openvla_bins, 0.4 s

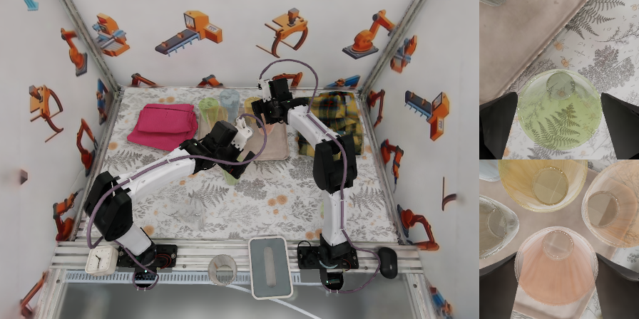R 110 -164 1058, -28 -15 95, 91 -37 20, 77. L -22 4 923, 45 -5 89, 72 62 -33, 95. Camera 946, 0 -48 -88

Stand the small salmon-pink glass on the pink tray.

128 128 128 127 128 128 96 129 128 128 128 128 128 255
